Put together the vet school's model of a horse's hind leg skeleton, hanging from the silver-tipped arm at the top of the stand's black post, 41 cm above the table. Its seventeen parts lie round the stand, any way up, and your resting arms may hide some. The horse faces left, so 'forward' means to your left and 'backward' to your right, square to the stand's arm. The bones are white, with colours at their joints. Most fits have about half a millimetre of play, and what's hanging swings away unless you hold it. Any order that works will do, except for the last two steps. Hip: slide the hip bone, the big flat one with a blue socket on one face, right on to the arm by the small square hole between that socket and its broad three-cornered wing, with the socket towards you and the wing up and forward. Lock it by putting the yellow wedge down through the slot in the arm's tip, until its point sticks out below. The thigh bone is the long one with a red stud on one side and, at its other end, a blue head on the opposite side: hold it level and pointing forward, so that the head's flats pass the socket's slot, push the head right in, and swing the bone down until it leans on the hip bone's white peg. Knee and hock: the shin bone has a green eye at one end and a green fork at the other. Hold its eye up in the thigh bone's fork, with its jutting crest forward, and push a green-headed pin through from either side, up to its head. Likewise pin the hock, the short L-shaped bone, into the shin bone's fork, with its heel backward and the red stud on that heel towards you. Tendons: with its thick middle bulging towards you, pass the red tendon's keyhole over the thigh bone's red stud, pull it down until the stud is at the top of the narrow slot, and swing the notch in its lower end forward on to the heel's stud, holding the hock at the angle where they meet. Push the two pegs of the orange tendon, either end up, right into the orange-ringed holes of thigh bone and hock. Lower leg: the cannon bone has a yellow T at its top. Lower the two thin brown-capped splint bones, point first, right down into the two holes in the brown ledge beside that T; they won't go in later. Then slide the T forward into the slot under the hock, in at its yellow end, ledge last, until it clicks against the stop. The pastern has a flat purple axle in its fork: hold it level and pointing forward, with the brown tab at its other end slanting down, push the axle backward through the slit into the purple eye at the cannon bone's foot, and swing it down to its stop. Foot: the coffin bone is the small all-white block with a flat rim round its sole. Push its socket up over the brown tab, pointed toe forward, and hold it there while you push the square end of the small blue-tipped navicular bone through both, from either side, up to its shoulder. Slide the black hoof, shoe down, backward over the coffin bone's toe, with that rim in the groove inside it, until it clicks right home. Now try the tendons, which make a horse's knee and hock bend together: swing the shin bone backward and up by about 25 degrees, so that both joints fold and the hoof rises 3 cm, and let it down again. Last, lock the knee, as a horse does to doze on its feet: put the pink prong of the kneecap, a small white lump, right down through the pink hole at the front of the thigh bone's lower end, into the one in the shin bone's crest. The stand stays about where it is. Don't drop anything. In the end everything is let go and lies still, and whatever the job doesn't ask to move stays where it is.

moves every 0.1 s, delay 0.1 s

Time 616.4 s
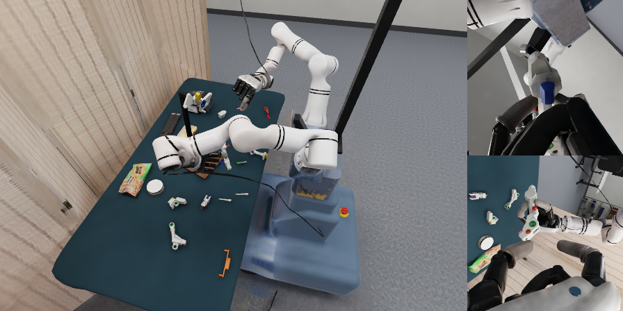C550 R506654437457550425499417445030e555636540 L492683407587493549474578557014e504621375

L516479513497488486491
L516478513496488486491
L516478513496488486491
L516477514497488487491
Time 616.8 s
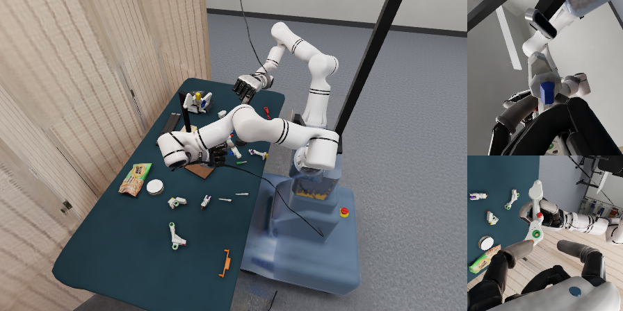C550 R506654437457550425499417445030e555636540 L498675412573479565482586548014e507614377

L513481511498491489491
L510485508499493492491
L507490505499495495491
L505493504499497497491
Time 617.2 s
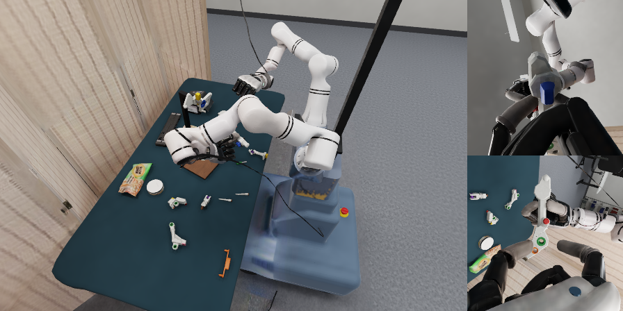C550 R506654437457550425499417445030e555636540 L503668416561471574489589544014e510608379

L502497502
hold
hold
hold
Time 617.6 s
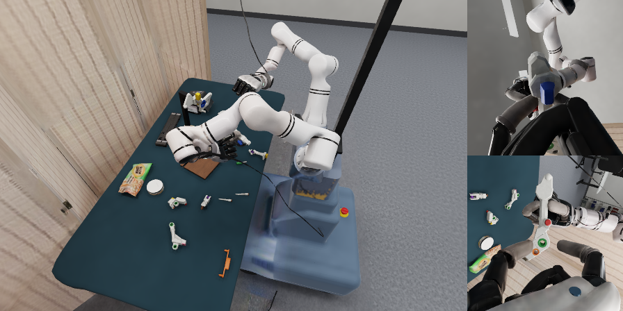C550 R506654437457550425499417445030e554637540 L504667417559471575489590543014e511606379

R496508490497500501500
R491516482495501502500
R490517477496500500500
R491512479
R492508485
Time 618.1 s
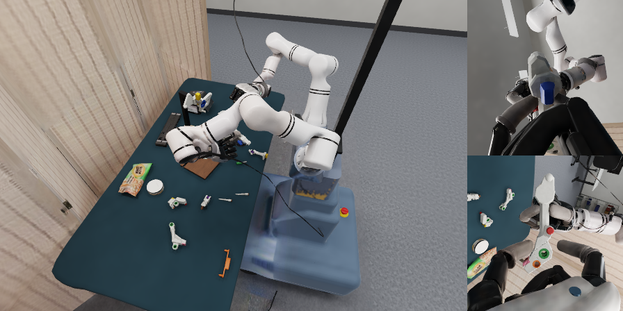C550 R503659430455546424500415448030e549646536 L504667417559471576489590543014e511606379

R493507488
R493506489e496514493
R494505491e497513494
R496504493
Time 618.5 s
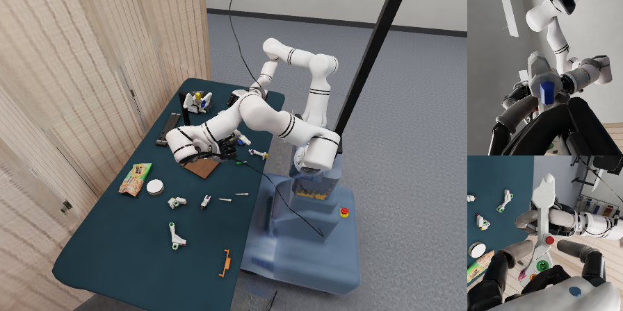C550 R500662425456546423500414448030e546651533 L504667417559471576489590543014e511606379

R497503495
R497503494
R496503494
R496503494
